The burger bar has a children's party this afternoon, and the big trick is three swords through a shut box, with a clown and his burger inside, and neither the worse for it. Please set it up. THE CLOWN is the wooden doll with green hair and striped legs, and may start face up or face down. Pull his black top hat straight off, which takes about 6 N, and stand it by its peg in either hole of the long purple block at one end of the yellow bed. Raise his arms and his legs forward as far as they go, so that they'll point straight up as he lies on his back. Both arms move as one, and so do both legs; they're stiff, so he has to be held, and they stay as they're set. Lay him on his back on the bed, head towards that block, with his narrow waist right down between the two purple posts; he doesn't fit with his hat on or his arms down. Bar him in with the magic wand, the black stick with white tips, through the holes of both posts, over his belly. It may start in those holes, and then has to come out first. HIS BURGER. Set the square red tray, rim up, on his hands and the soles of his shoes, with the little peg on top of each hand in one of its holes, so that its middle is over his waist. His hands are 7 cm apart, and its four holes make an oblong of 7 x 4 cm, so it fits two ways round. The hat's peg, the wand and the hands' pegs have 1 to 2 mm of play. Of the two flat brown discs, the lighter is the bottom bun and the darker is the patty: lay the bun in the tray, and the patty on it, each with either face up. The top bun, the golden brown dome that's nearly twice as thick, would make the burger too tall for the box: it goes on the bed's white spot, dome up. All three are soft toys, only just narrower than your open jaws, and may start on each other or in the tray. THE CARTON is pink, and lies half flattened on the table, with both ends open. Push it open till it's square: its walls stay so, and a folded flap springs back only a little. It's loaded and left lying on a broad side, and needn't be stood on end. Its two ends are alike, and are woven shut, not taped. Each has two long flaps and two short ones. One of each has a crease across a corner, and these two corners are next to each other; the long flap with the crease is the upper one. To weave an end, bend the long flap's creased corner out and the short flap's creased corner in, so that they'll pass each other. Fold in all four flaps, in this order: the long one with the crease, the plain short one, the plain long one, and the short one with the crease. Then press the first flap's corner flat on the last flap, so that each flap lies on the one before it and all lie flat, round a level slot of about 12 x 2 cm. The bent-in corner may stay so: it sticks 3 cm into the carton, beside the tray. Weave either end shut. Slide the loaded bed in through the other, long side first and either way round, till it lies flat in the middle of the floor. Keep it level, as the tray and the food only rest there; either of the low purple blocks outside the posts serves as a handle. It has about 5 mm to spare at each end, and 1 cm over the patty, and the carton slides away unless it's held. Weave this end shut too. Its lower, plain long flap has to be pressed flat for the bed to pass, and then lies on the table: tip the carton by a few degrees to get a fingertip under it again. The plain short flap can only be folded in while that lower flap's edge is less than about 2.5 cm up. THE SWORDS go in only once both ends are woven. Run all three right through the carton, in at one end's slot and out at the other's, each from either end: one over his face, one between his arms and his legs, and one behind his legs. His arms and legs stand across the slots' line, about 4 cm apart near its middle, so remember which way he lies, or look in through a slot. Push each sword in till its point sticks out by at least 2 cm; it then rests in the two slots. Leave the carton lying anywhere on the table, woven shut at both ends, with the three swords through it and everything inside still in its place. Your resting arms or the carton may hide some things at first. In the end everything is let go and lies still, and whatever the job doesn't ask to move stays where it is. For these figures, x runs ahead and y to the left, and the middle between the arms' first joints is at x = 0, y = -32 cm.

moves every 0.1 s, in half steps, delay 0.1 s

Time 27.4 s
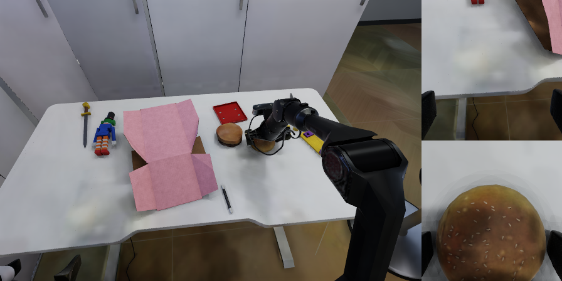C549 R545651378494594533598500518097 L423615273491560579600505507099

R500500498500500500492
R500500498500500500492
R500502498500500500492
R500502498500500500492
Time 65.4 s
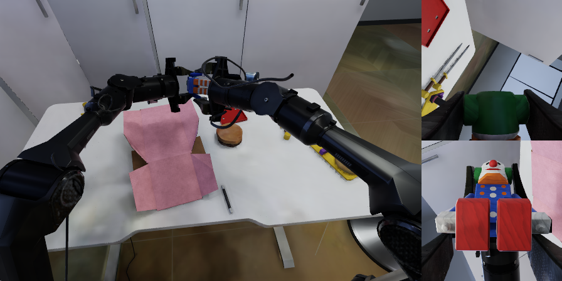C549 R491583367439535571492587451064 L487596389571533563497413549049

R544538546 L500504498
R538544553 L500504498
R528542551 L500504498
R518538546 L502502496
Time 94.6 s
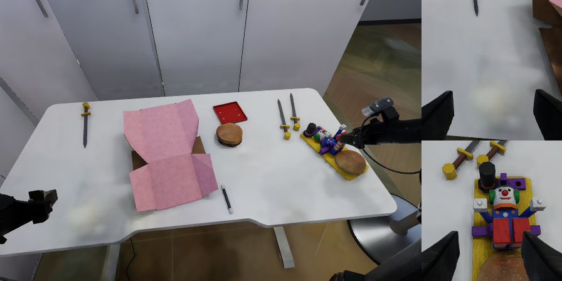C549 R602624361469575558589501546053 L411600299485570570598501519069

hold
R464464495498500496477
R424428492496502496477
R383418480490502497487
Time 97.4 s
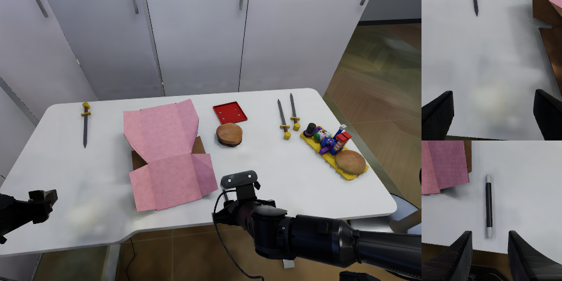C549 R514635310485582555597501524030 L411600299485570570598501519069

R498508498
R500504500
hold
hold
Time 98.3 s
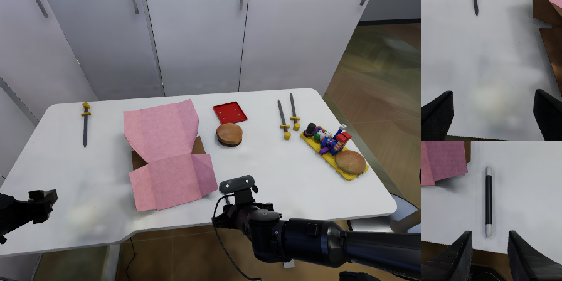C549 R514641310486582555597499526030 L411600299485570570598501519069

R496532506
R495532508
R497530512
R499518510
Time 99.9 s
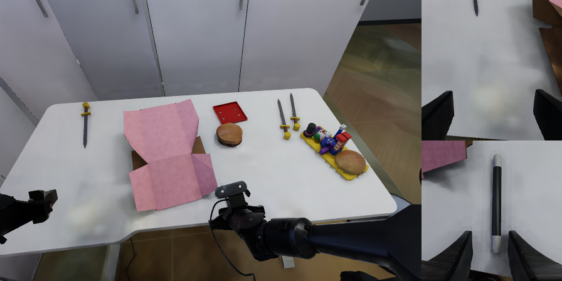C549 R512652314483582554596500529030 L411600299485570570598501519069

R504500502
R502500502502502500470
R502500502502502500470
R502500500500500498484
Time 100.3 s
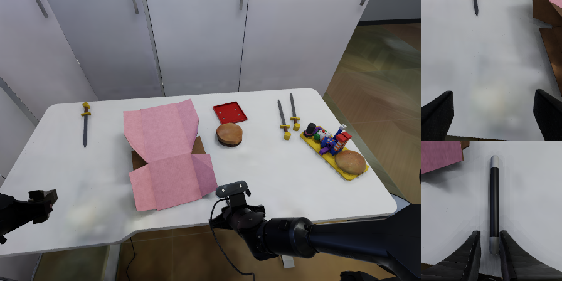C549 R512652314484582555596501527011 L411600299485570570598501519069

R502500500500500498494
R502500500500500498494
R502500498500502500494
hold
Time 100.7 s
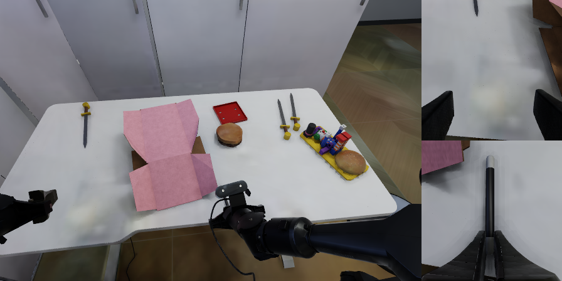C549 R512652314484582555596501528007 L411600299485570570598501519069

hold
hold
hold
hold
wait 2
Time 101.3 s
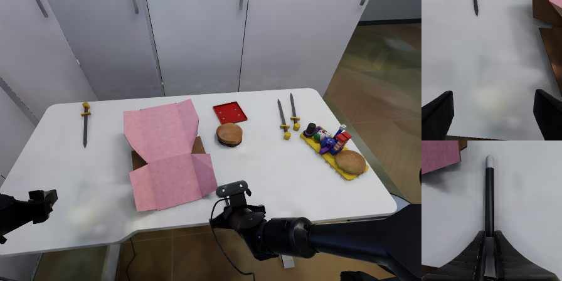C549 R512652314484582555596500527007 L411600299485570570598501519069

hold
R500478500
R500456500
R519446516500512500494
R533444533502524504494
R564456554504540504494
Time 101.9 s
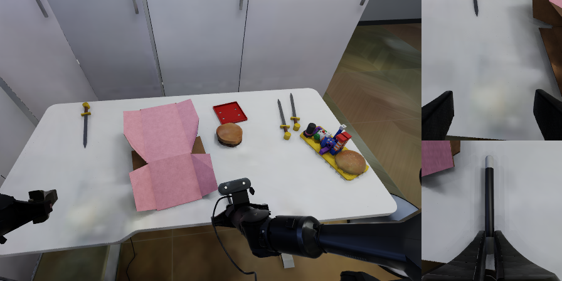C549 R516647315489583555598499521007 L411600299485570570598501519069

R587468568504554502494
R598472575504560502494
R602474577504564504494
R602476577504564504494
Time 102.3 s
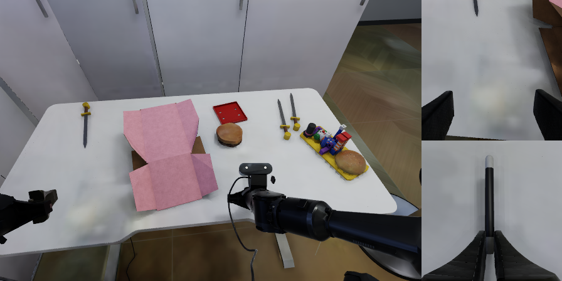C549 R532644326508583556599499488007 L411600299485570570598501519069

R602480575504564502494
R602482575502564502494
R604484575502566502494
R606484575504566502494
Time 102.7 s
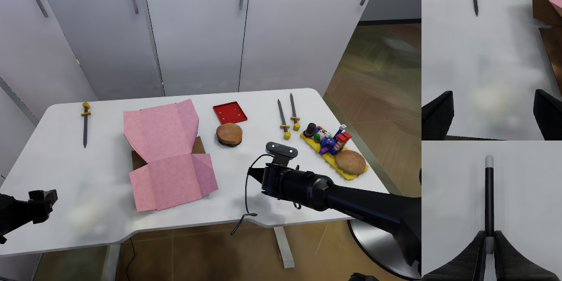C549 R548642336525582551590499457007 L411600299485570570598501519069

R606484575504564502494
R606482573504564502494
R604482573504562502494
R589484562504554500494
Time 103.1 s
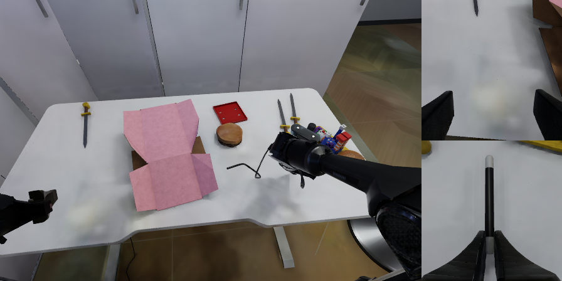C549 R568641348544582536564499424007 L411600299485570570598501519069

R576488553502546500494
R545504536502528500494
R524520522502514500494
R509516513504506500494
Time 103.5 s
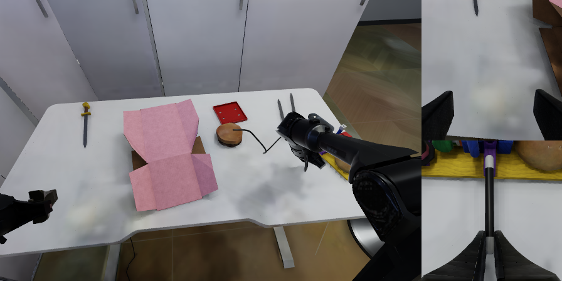C549 R577642354550583526548498412007 L411600299485570570598501519069

R505506514
R503498514
R503496514504496500494
R503494514504496500494
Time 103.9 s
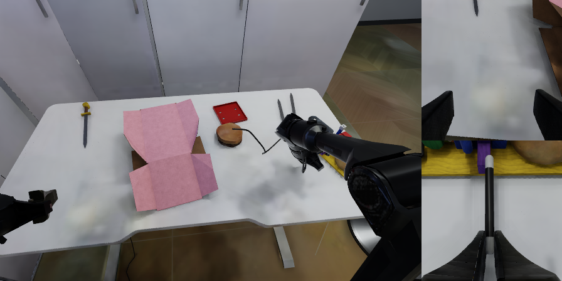C549 R577643353550583524545499411007 L411600299485570570598501519069

R503494514504496500494
R503494512
R501494510
R499496508
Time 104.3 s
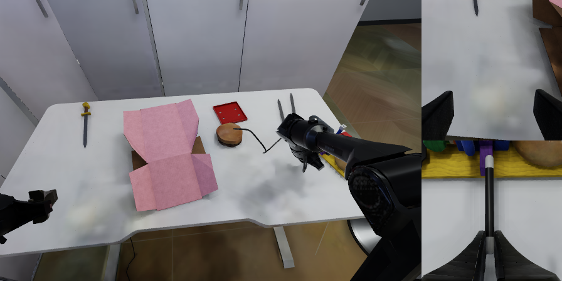C549 R578643354550583526546500411007 L411600299485570570598501519069

R499496506
R500498504
hold
hold
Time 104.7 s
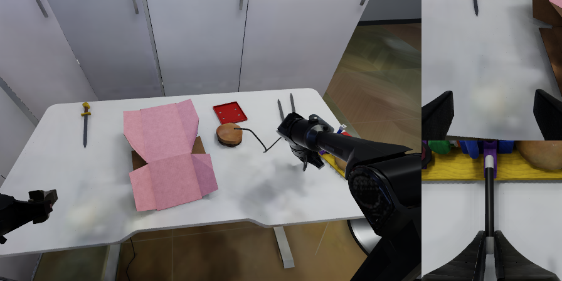C549 R578643355550582527547500412007 L411600299485570570598501519069

hold
R506500502
R510500505
R510500505
R512502505
R513502507498500502494
R511502507
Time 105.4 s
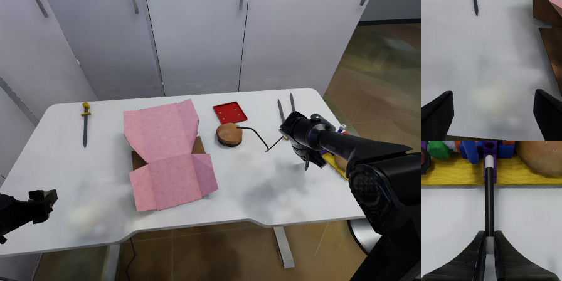C549 R580643356550583526547500412007 L411600299485570570598501519069

R506500502
hold
R496502498
R496502498
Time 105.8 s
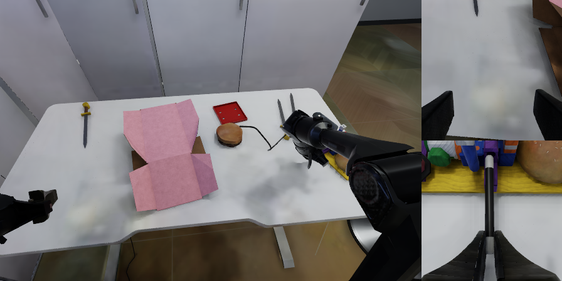C549 R581643357550582526547499412007 L411600299485570570598501519069

R496502498
R496502498
hold
hold
hold
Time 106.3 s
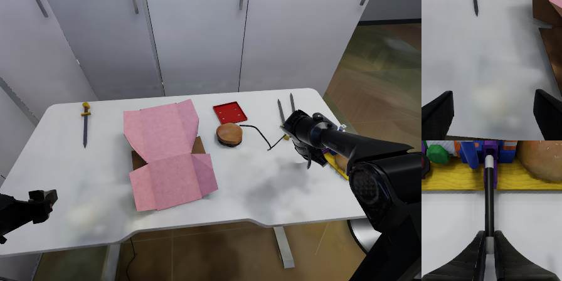C549 R581643357549583526547500412007 L411600299485570570598501519069

hold
R506500502
R512500505
R515500507
R515502509
R509502507
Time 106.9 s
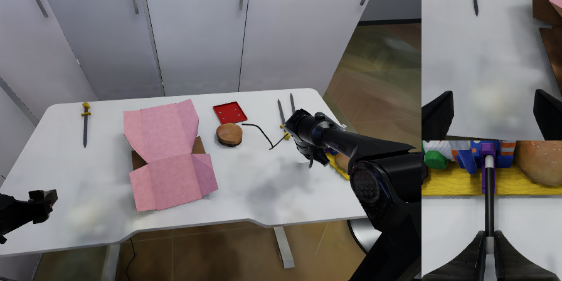C549 R582643357550583526546500411007 L411600299485570570598501519069

R512502505
R514502505
R510502505
R506502502
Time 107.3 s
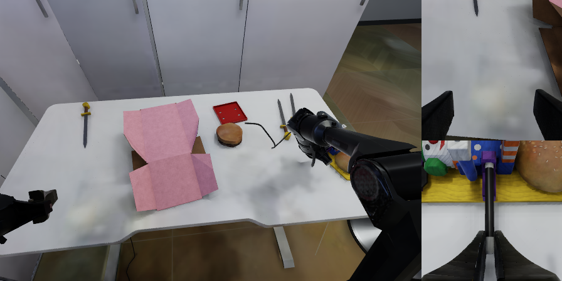C549 R584643358549583526546500411007 L411600299485570570598501519069

hold
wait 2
R511500507
R521500512500498500494
R529500514
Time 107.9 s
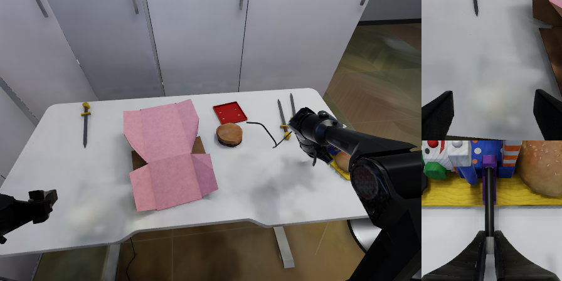C549 R586643359550583526546499411007 L411600299485570570598501519069

R529500514
R523500512
R517500509
R513500509
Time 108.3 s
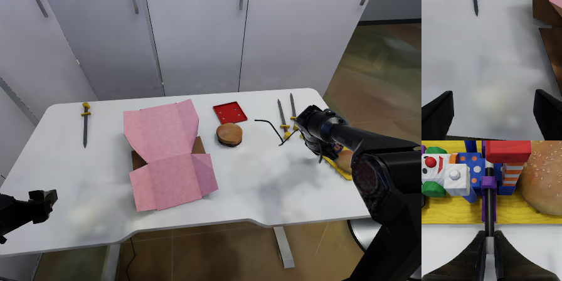C549 R590643361549583526547500412007 L411600299485570570598501519069

R511500507
R513500509
R517502509
R515502509
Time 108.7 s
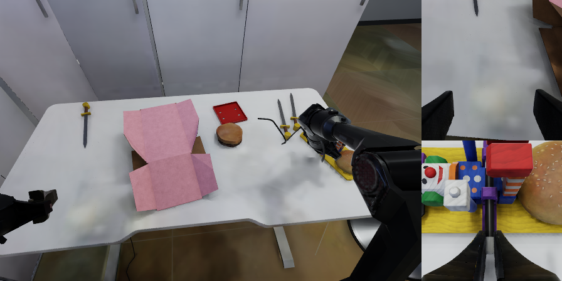C549 R593643363549583526547500412007 L411600299485570570598501520069

R513502509
R513500509
R515500509
R511502507
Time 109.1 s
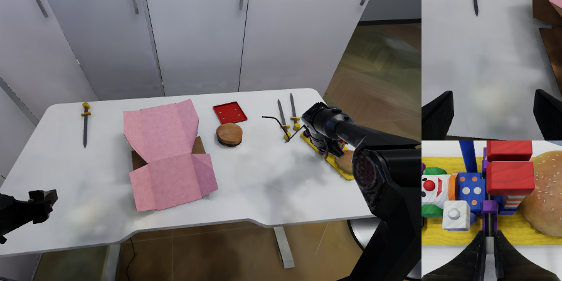C549 R595643364549583526547499412007 L411600299485570570598501520069

R506502504
hold
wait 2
R500500500500498500514
R500500500500498500508
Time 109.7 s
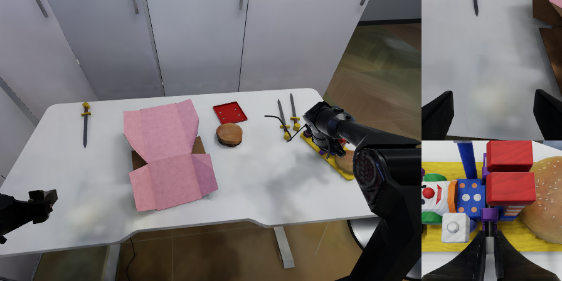C549 R596643365549583526547500412008 L411600299485570570598501520069

hold
hold
hold
hold
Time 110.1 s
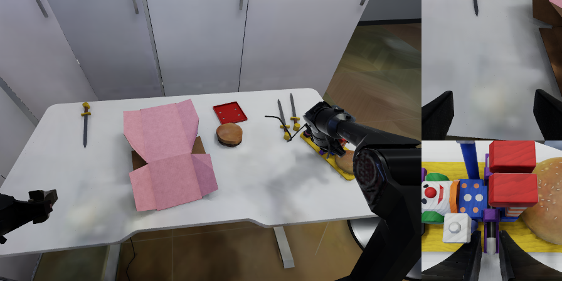C549 R596643365549583526548500412015 L411600299485570570598501520069

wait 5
R487498491
R473496486
R460478481
R450460480
R453460490502496500500
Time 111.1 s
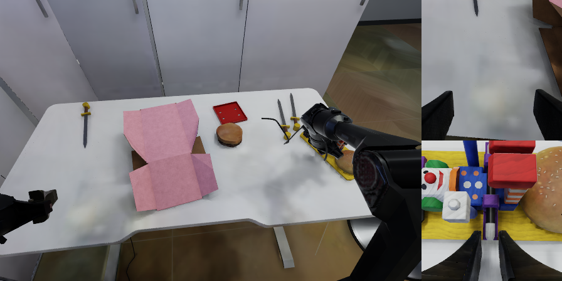C549 R591641363548583527549500413015 L411600299485570570598501520069

R460472499500492502500
R467482507498490502500
R473482512498490502500
R477482514500492502500
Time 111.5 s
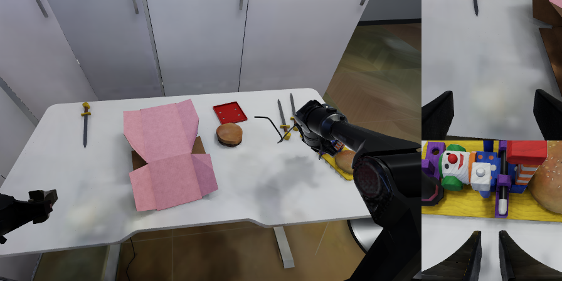C549 R586639363546584528553500415015 L411600299485570570598501520069

R479484512500492502500
R479486510500492502500
R479486510500492500500
R481488510500494500500
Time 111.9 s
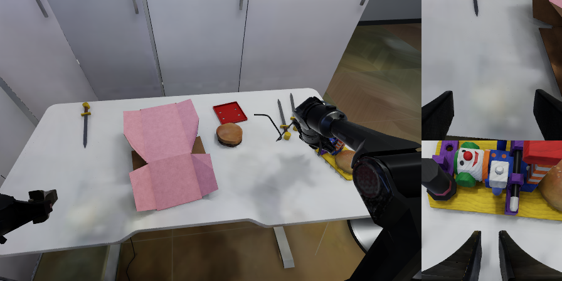C549 R583638365543585530557500418015 L411600299485570570598501520069

R485488509
R492490505
R494494503
R496494502
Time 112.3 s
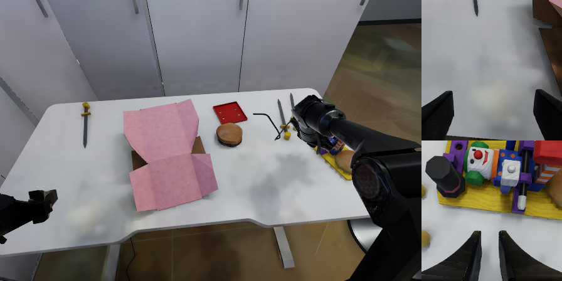C549 R582637365543585531558501419015 L411600299485570570598501520069

R496494502
R496494502
R496496502
hold
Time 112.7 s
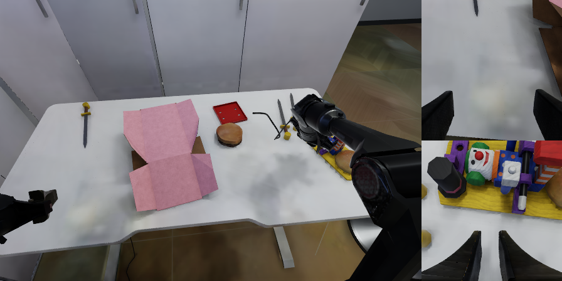C549 R582636366543585531558501419015 L411600299485570570598501520069

hold
hold
R466498527498480504511
R431494554497458508511
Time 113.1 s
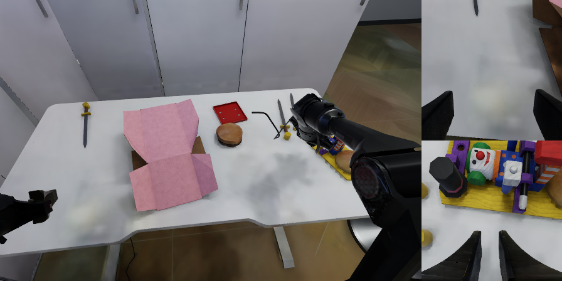C549 R581636367542585531560500420019 L411600299485570570598501520069

R403488574499442508506
R393484577501436508500
R389484579505434506500
R387486577510434505500
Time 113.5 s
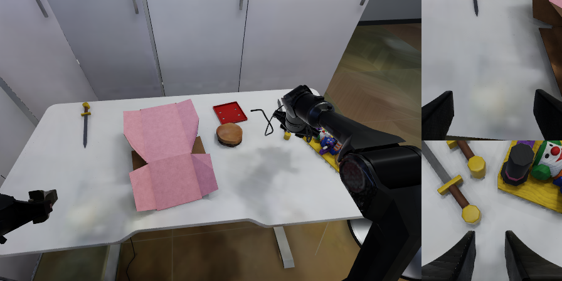C549 R565635378526587541582502443025 L411600299485570570598501520069

R385492575512436503500
R383494574516436501500
R383498572518436502500
R382500570520436502500
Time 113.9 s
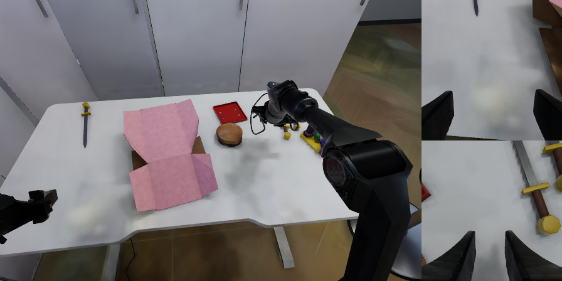C549 R547635389509586551597505476025 L411600299485570570598501520069

R382504568524438500500
R380506566528438498500
R384506562530444497500
R391502557532448497500
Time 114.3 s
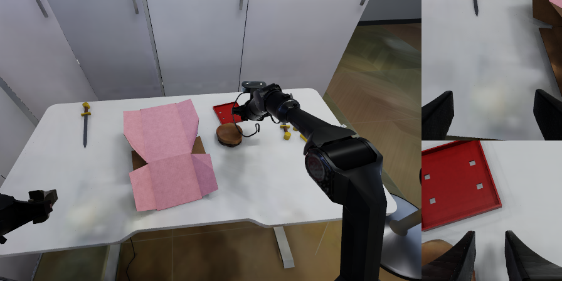C549 R530638397492581558600505507025 L411600299485570570598501520069

R412496547528460498500
R431492536526468498500
R460488525518482500500
R480484518514492501500
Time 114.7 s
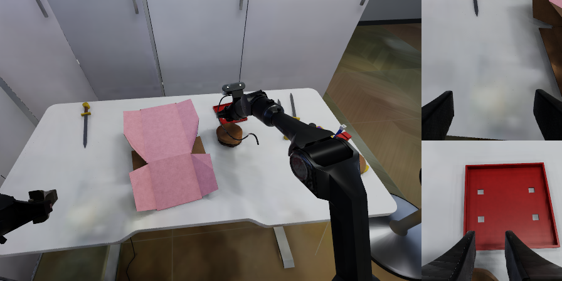C549 R515641403479574564595500532025 L411600299485570570598501520069

R495484514510498503500
R497482512508500503500
R497484512508500503500
R499484510508502505500
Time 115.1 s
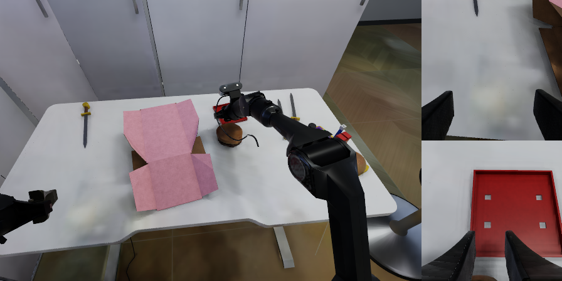C549 R514640403478573565594499533025 L411600299485570570598501520069

R499488508506502502500
R500492504
R502496502
hold
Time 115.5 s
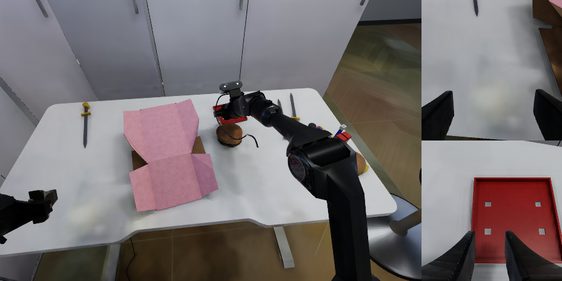C549 R514639405477571566595500532025 L411600299485570570598501520069

R487508511
R472520520
R464532527
R460540523
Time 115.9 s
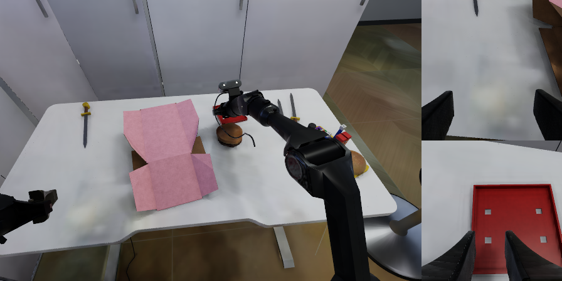C549 R512640408477570568595500531025 L411600299485570570598501520069

R473534512
R485528509
R489524509
R491526511
